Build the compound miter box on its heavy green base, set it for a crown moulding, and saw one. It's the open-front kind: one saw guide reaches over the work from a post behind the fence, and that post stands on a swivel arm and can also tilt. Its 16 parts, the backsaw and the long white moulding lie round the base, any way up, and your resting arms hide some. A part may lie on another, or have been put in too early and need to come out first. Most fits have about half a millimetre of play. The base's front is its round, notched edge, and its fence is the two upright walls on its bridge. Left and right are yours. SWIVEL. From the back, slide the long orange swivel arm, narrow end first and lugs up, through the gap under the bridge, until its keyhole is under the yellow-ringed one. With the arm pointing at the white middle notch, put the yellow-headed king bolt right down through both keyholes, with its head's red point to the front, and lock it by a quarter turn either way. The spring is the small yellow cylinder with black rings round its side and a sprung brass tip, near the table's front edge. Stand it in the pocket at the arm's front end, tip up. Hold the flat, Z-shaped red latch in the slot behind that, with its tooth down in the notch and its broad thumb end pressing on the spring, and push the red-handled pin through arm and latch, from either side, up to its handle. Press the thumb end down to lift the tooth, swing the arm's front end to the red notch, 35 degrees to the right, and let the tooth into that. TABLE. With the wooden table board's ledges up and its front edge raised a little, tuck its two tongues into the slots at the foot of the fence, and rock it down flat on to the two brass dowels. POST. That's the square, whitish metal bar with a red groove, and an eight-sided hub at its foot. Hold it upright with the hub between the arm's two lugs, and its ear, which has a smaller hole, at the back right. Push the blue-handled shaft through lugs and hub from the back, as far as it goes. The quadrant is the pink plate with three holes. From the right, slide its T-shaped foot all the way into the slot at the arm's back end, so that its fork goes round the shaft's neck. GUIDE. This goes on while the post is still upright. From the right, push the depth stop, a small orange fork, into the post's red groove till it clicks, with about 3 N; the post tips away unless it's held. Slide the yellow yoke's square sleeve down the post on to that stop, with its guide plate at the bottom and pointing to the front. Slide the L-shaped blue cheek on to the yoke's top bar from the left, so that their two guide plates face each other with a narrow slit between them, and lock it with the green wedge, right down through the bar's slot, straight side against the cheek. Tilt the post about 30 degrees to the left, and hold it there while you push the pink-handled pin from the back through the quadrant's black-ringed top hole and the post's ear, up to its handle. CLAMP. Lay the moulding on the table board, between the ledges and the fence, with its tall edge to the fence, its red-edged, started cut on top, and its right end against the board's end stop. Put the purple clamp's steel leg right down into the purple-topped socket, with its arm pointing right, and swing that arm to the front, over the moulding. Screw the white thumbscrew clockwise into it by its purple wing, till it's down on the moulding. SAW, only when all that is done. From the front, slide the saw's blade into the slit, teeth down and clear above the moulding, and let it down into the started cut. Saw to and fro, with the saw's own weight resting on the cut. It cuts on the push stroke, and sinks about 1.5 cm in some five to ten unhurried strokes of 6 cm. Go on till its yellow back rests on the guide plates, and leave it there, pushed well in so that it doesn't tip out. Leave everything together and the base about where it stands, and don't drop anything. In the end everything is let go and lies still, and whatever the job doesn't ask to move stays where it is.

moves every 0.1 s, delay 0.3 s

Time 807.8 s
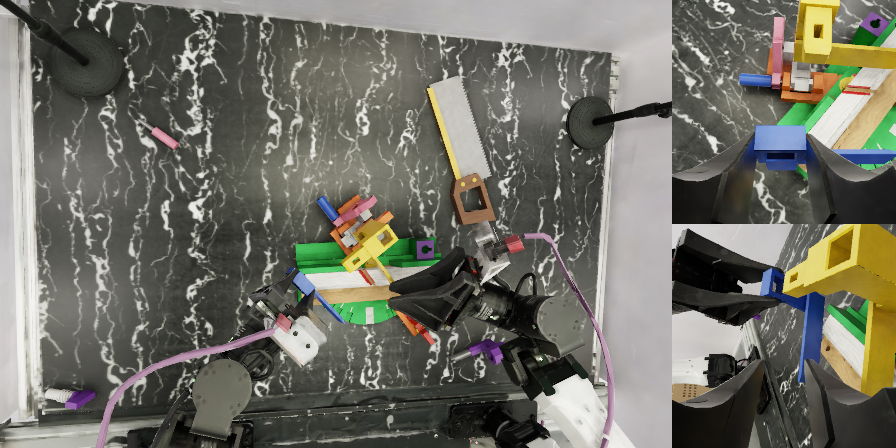C601 R544638212408514537530585543032 L517642219572531562566497425034

L518478505510504491490
L518482505509504492490
L518486504508504493490
L517488504507503494490
